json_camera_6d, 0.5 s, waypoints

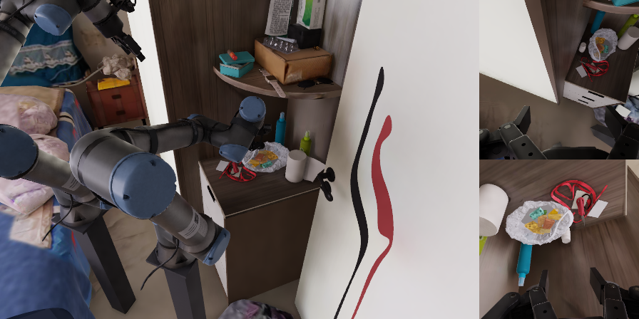R 46 -100 1197, 3 16 99, -100 -1 3, 52. L -356 -356 1078, 36 47 81, 69 45 -57, 88. Camera 957, 0 -78 -62
{"right": {"position": [0.046, -0.100, 1.197], "rotation": [-0.018, 0.988, -0.155, -1.000, -0.013, 0.027], "gripper": 0.052}, "left": {"position": [-0.356, -0.356, 1.078], "rotation": [0.632, -0.758, 0.160, 0.688, 0.453, -0.566], "gripper": 0.088}}

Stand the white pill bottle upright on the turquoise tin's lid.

{"right": {"position": [0.043, -0.058, 1.377], "rotation": [0.220, 0.921, -0.321, -0.972, 0.179, -0.153], "gripper": 0.052}, "left": {"position": [-0.356, -0.356, 1.078], "rotation": [0.632, -0.758, 0.161, 0.688, 0.453, -0.566], "gripper": 0.087}}
